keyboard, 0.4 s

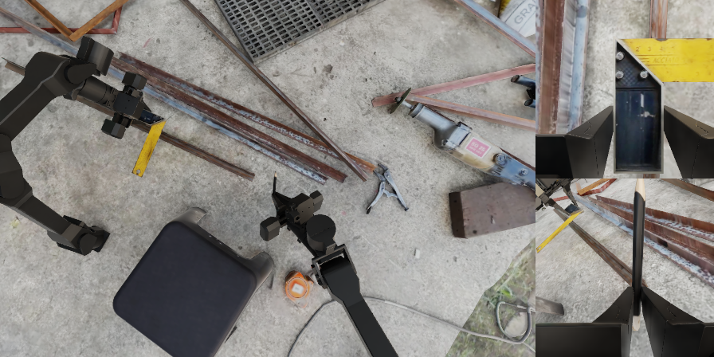R 26 617 55, -57 45 69, 82 34 46, 5. L -377 662 311, 32 95 1, -38 13 -92, 35. Camera 768, 1 99 17, 100 -1 0

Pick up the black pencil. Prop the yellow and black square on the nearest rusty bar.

R> a33 r23 w28 i20 q8 j1 x5 L> a88 f18 w26 e2 l2 x35
